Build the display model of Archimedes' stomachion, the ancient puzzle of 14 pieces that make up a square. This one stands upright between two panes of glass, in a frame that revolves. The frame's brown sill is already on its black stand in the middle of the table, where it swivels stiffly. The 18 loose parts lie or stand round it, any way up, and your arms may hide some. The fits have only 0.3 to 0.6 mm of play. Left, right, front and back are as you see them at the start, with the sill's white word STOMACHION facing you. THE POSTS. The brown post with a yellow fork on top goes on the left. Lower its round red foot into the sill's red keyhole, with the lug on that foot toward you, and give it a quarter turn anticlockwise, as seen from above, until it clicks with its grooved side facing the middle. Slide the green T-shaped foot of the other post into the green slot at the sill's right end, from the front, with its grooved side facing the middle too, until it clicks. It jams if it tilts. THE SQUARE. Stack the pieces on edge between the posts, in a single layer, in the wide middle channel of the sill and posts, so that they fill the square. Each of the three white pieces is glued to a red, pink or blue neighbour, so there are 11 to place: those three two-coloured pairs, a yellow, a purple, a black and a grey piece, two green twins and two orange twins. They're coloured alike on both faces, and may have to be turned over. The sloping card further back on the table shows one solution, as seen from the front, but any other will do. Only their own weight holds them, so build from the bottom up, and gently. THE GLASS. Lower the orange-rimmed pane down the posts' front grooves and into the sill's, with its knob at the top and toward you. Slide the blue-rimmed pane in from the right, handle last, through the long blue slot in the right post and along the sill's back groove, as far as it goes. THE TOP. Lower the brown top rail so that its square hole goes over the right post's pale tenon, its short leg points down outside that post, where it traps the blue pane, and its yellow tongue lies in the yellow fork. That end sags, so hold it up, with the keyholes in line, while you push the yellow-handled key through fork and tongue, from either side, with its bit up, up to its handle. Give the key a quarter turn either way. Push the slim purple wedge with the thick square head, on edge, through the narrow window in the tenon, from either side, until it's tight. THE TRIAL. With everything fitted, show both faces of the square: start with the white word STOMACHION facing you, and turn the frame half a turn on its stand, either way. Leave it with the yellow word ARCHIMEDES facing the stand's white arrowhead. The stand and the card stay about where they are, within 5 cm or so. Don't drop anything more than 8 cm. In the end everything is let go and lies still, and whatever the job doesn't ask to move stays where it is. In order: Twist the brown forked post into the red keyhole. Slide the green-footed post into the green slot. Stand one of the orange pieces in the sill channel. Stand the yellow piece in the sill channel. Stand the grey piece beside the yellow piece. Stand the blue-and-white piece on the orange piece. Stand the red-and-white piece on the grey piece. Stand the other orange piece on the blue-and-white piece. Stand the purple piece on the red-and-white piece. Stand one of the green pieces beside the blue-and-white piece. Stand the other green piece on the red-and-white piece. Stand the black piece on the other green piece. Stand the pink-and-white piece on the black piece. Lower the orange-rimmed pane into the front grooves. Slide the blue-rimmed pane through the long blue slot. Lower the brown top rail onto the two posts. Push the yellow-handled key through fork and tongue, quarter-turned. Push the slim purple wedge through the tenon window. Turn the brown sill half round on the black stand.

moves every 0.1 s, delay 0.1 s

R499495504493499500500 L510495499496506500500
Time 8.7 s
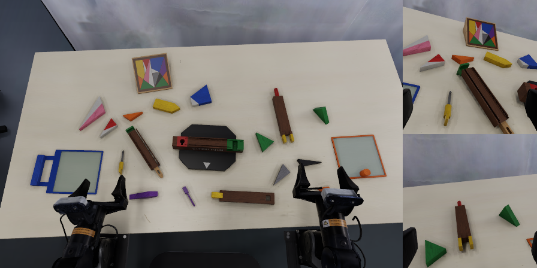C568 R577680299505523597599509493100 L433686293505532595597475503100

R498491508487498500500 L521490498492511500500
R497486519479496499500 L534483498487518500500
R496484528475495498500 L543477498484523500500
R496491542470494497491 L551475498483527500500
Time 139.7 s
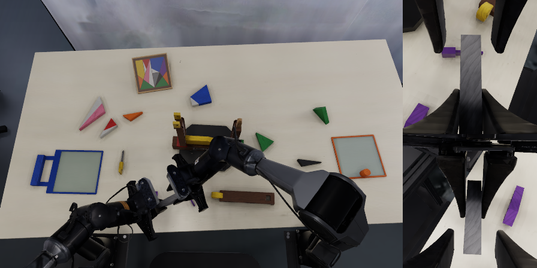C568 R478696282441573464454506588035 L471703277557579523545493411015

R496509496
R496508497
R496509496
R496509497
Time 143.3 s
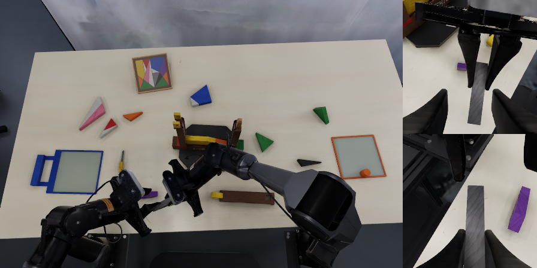C568 R476701280442573464454507589015 L467684281557574534561489422037

L500476527495471485500
L501478526497474485500
L501481522498479487500
L501484519499482488500
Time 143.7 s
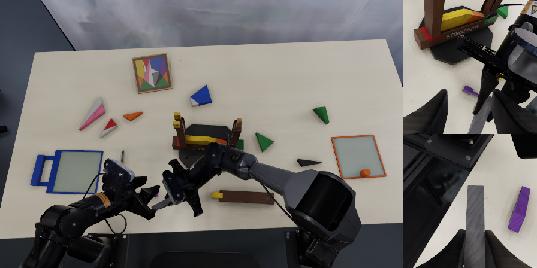C568 R476701280442573464454507589015 L467676288556568548579474445037

R510497511501504495490 L500489513500489493500
R519494521501509489490 L500494508501494497500
R533490536504516483490 L499497505
R542487545506520480490 L499498504
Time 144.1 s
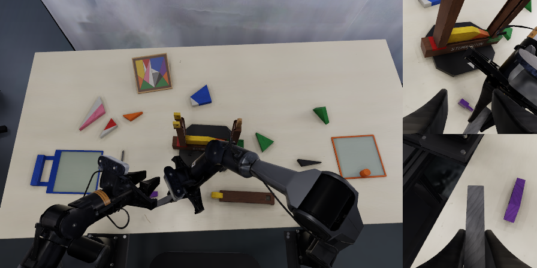C568 R478700284444577468460510591015 L467674291555565553583467456037

R547485553508525479490 L499498504
R550485558510527479490 L499498504
R548487562511527482490 L499498503
R545489565511525485490 L500499502
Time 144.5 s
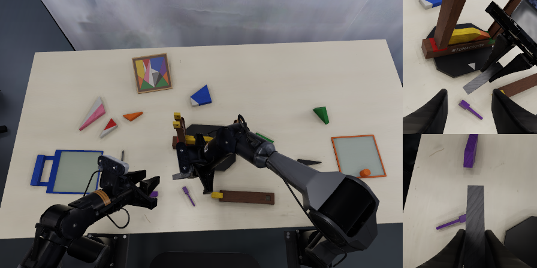C568 R492695301457589488488508599015 L467673292554564554583467456037

R532499562508516490490
R520508558505508495490
R511514548502502497490
R508514539
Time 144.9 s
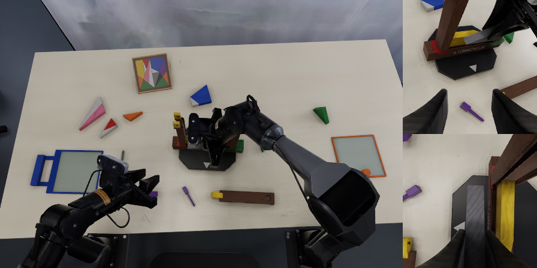C568 R501694320465593502507501600015 L467673292554564555584467456037

R501510524
R496508512
R495506504
R497505502
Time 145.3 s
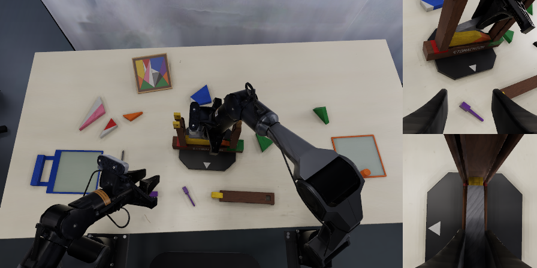C568 R501697328465594502507500600015 L467673292554564555584467456037

R498503501
R499503501
R499503501
R499503501
R500502501
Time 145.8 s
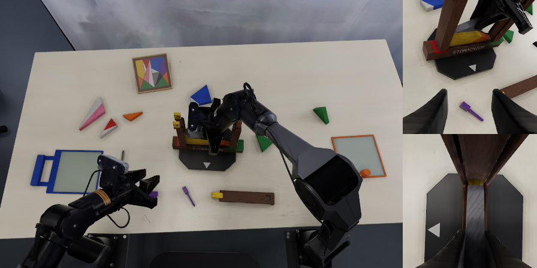C568 R500697328465594502507500600015 L467673292554564555584467456037

hold
hold
hold
hold
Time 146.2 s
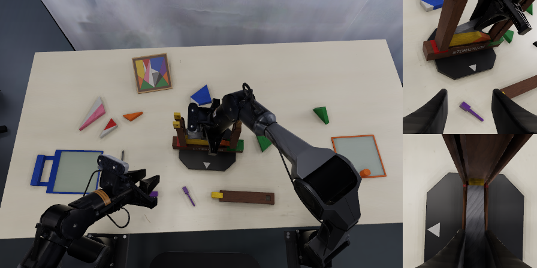C568 R500698328466594502506500600015 L467673292554564555584467456037

hold
R498502501
R496504502
R494505502
R493505502
R494506502
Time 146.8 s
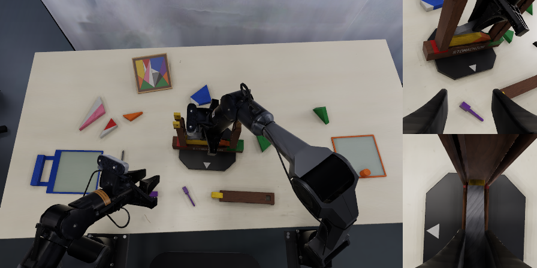C568 R499699328467594501505501600015 L467673292554564555584467456037

R496507502
R498505502
R499504502
R500503500
